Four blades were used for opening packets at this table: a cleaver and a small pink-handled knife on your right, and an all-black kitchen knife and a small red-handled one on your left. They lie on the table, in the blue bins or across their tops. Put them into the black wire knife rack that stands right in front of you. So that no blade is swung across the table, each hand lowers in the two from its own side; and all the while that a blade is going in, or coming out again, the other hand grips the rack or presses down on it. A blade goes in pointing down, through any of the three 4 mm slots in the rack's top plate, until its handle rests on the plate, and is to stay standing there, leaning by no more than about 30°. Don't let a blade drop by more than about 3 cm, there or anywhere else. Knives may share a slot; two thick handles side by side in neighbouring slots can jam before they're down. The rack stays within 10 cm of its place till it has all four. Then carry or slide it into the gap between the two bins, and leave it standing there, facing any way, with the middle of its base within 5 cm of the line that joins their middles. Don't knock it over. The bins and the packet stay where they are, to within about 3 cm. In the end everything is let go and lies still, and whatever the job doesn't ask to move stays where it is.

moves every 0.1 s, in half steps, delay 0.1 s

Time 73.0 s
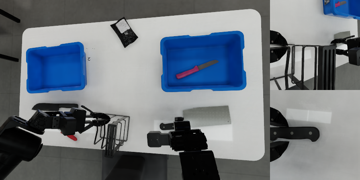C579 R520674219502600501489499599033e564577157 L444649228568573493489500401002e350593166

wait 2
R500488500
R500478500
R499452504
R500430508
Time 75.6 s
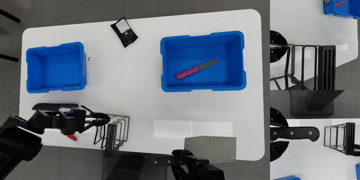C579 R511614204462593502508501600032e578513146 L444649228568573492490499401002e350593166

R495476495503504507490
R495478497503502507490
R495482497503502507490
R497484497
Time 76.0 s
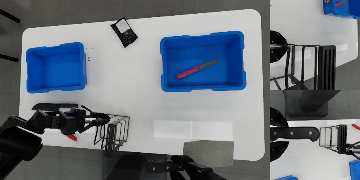C579 R509610203457590504510501599032e576506143 L444649228568573492490499401002e350593166

R497484497501502504490
R494484499503502507490
R496486499
R500492502
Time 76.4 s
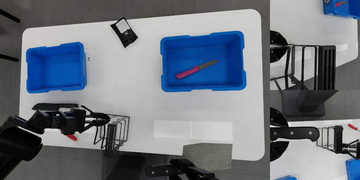C579 R509608201454589505512501599032e575503141 L444649228568573492490499401002e350593166

R497496503
R499496504
R499496504
R499496504
R499496504
hold
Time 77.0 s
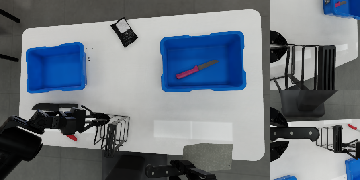C579 R509607201454589505512500599032e574502140 L444649228568573492490499401002e350593166

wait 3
R487488503501500506490
R474478504499500514490
R455458510500502527490
R439442517500502535490
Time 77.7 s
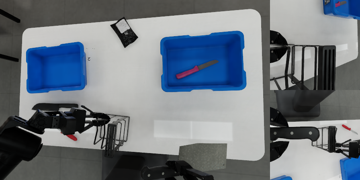C579 R504603202448585505512501599032e575503139 L444649228568573492490499401002e350593166

R432434519499502539490
R432434519501502539490
R430434517501502539490
R430434517499502539490
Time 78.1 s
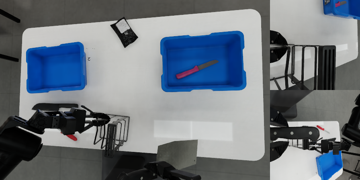C579 R490590205426567506512505599032e576508139 L444649228568573492490499401002e350593166

R430432517499502539490
R430430517501502539490
R428430518503502540490
R428430518501502539490
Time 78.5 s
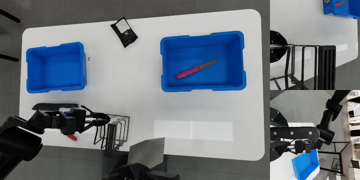C579 R474575209409541508512509599032e579518142 L444649228568573492490499401002e350593166

R431436515501504539490
R433444513501504541490
R454472506499500531490
R475498502499500520490
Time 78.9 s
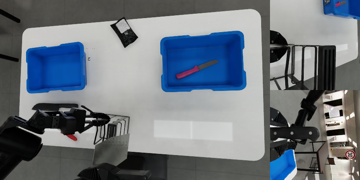C579 R461565211402516509511512599032e580532147 L444649228568573492490499401002e350593166

R487510503501502515490
R485508501499500514490
R485508501499500512490
R487506501501500513490
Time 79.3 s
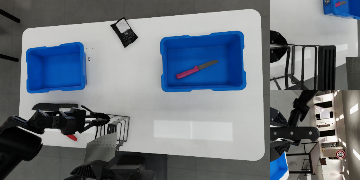C579 R459566212401509510511512599032e580540149 L444649228568573492490499401002e350593166

R492504500500500508490
R496502501
hold
hold
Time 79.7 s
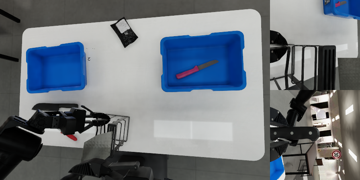C579 R457567212401504510511512599032e579545150 L444649228568573492490499401002e350593166

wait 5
R500502498501502502490
R501504494501504502490
R501508496
R499510496
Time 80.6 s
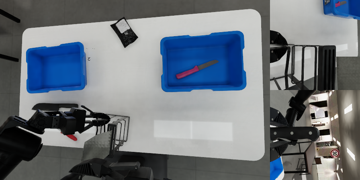C579 R457567212401503512512511599032e579545149 L444649228568573492490499401002e350593166

R499510498
R500510498
R500510498
R500510498
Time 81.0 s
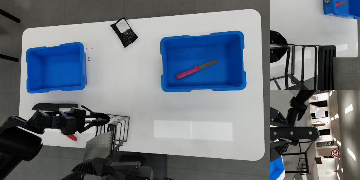C579 R457569211401503512512511599032e579546149 L444649228568573492490499401002e350593166

R500514500
R500518500
R500500500500500500490
R500500500
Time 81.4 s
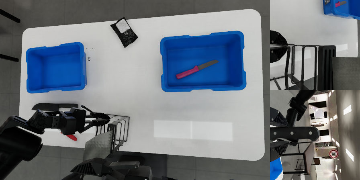C579 R457569211401501511512510599033e579547149 L444649228568573492490499401002e350593166

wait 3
R500498498
R500494498
R501492496
R503492495
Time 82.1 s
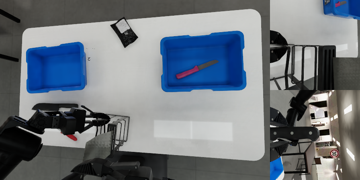C579 R457569211401502512512511599032e579546149 L444649228568573492490499401002e350593166

R501494494
R499494498
R499494498
R499494498
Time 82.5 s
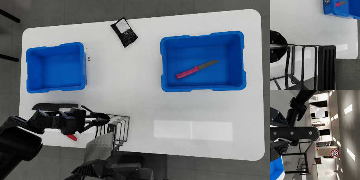C579 R457569211401503512512511599032e579545149 L444649228568573492490499401002e350593166

R499494498
hold
hold
hold
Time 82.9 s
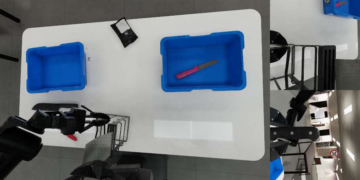C579 R457568210401502512512511599032e579545149 L444649228568573492490499401002e350593166

hold
R500504500
R500510500
R500514502
R500514502
R500514500
R502518500
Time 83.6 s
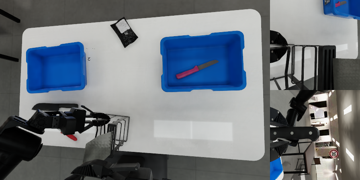C579 R457569210401501512512510599032e579547149 L444649228568573492490499401002e350593166

R502522500
R500500500500500500490
R500500500
hold
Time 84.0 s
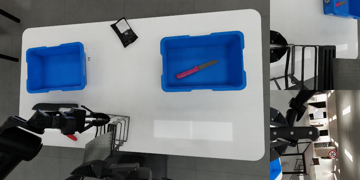C579 R457569210401500511511510599032e579547149 L444649228568573492490499401002e350593166

hold
hold
R500498500
R500494498
R500494498
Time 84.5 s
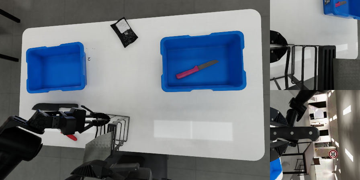C579 R457569210401501511511510599032e579547149 L444649228568573492490499401002e350593166

R500494500
R500496500
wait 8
R500504500
R500508500
R500512500
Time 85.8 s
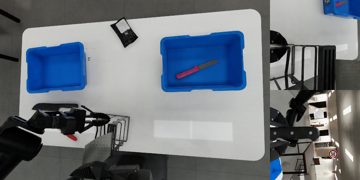C579 R457568210401501511511509599032e579546149 L444649228568573492490499401002e350593166

R501516502
R502516500
R500516500
R500520500
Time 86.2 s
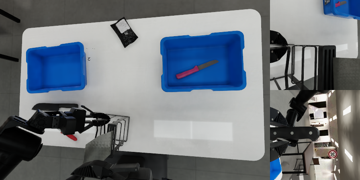C579 R457569210401500511511509599032e579547149 L444649228568573492490499401002e350593166

R502524500
R500500500500500500490
hold
hold
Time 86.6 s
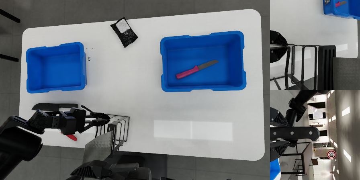C579 R457569210401499511511508599032e579549149 L444649228568573492490499401002e350593166

hold
hold
R500500498
R500494498
R499494496
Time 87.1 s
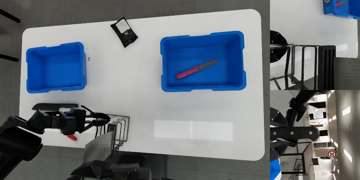C579 R457569210401500511511509599032e579548149 L444649228568573492490499401002e350593166

R499494494
R501498496
hold
hold
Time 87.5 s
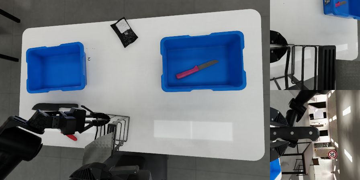C579 R457569209401500511511509599032e579547148 L444649228568573492490499401002e350593166

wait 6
R500504500
R500508500
R500510500
R498512500
R498512500
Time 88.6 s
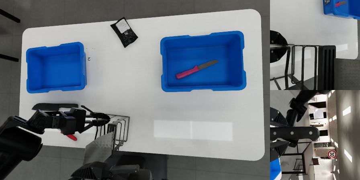C579 R457570209401500511511508599032e579548148 L444649228568573492490499401002e350593166

R498514500
R500514498
R500514498
R498508500
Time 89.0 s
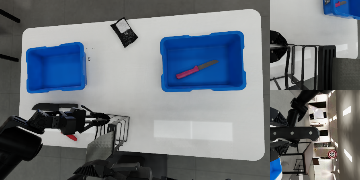C579 R457572209401500511511508599032e578549148 L444649228568573492490499401002e350593166

hold
hold
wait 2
R499518496
R501534494502500499490
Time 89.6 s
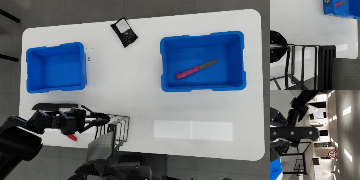C579 R456573209401500511511508599032e578551148 L444649228568573492490499401002e350593166

R502556490502500499490
R503568488502498499490
R500566490500500498490
R502564492502500499490
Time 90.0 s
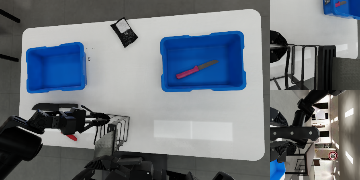C579 R457584207401501510510505599033e576557147 L444649228568573492490499401002e350593166

R502570490502500499490
R502568492500500498490
R502568492
R501566496
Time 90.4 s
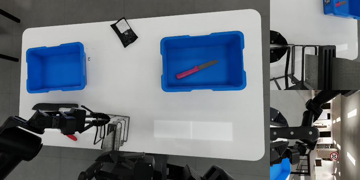C579 R457598205400502510510502600033e573566145 L444649228568573492490499401002e350593166

R501568496499502498490
R500540498
R500530498
R500530500
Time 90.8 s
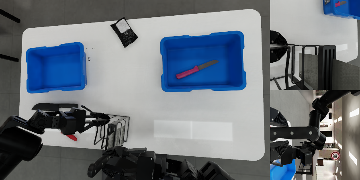C579 R457608205401503510510503599032e570572144 L444649228568573492490499401002e350593166

R500534500
R500526498
R500520498
R499516498
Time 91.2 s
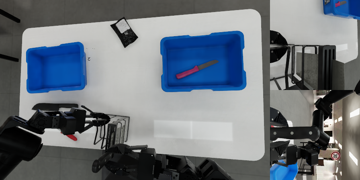C579 R457614205401503510511503599032e567576143 L444649228568573492490499401002e350593166

R498514500
R499514498
R500516498
R500512498
